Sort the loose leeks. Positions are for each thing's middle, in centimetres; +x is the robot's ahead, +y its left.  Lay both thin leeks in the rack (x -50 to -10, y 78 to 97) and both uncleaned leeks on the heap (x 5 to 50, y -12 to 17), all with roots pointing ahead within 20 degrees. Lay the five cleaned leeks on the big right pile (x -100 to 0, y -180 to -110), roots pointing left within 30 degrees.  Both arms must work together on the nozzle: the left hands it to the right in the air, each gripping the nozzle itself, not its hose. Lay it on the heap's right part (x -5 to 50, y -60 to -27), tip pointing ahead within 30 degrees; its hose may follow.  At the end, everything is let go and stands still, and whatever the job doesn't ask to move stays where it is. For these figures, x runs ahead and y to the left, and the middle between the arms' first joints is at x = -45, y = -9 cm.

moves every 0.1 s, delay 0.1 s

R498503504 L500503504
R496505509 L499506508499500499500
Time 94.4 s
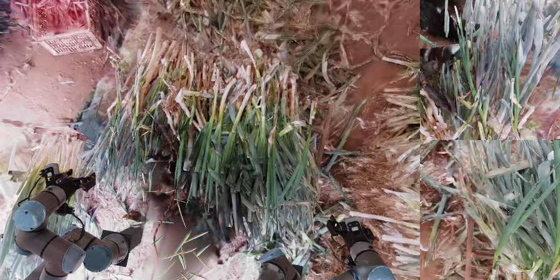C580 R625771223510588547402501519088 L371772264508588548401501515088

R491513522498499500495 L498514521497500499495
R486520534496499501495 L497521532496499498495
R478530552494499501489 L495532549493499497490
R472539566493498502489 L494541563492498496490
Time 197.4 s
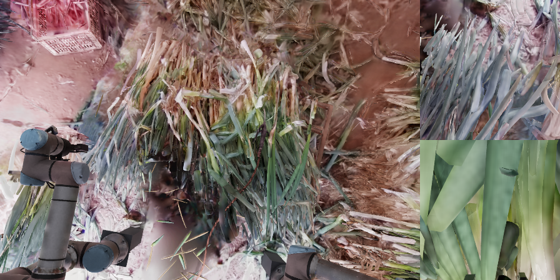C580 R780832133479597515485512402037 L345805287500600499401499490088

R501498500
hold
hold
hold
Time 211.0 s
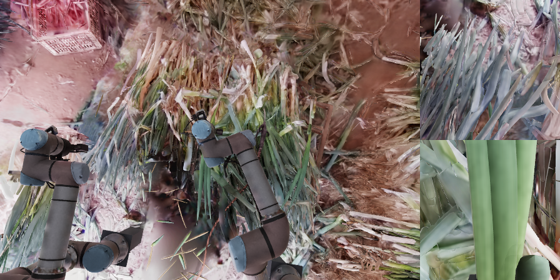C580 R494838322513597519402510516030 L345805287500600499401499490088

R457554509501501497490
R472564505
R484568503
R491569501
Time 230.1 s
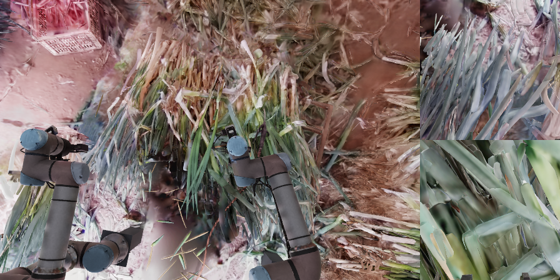C580 R530828297506599512402504520043 L345805287500600499401499490088

R581459429497497503500
R579460431498497503500
R570464438498498503500
R562469445498498503500
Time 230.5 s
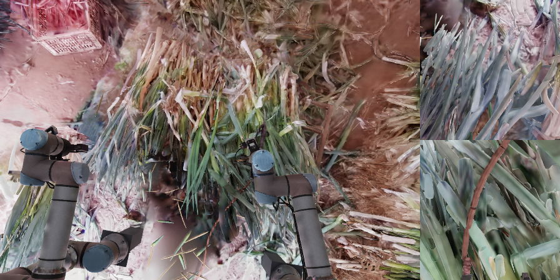C580 R550818281504599510402502517043 L345805287500600499401499490088

R547476457
R536482468
R523489479
R514494487
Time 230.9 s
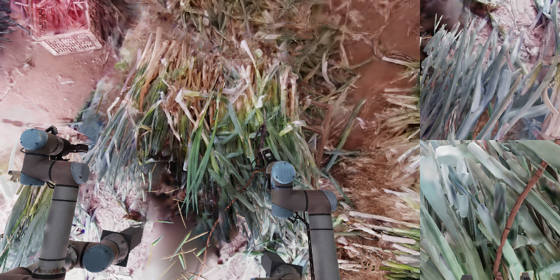C580 R562811270502600509401500516043 L345805287500600499401499490088

R507497493
R504499496
R502499497
R501500498
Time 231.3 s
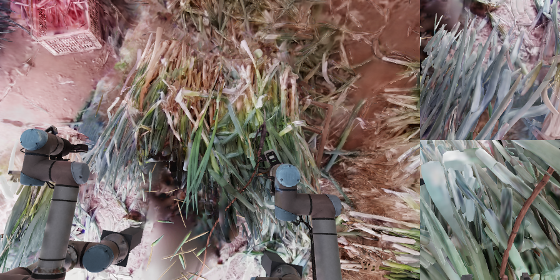C580 R565810268501600509401500516043 L345805287500600499401499490088

hold
hold
hold
hold
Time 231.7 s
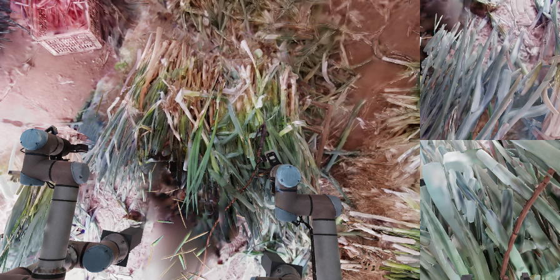C580 R565810267501600508401500516043 L345805287500600499401499490088

hold
hold
hold
hold
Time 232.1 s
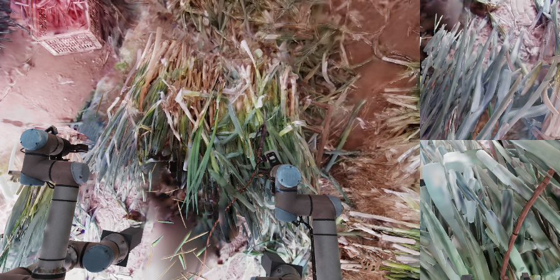C580 R565810267501600508401500516043 L345805287500600499401499490088

hold
hold
hold
hold
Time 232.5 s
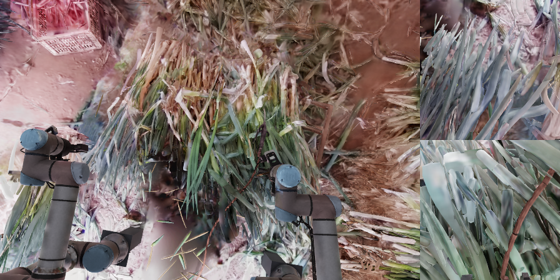C580 R565810267501600508401500516043 L345805287500600499401499490088

hold
hold
hold
hold
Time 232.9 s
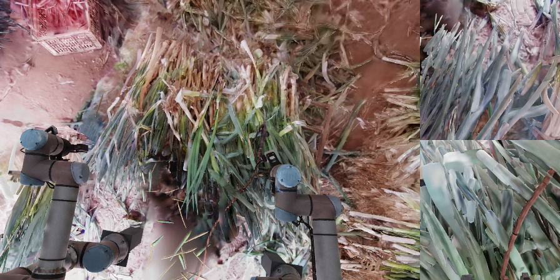C580 R565810267501600508401500516043 L345805287500600499401499490088

done
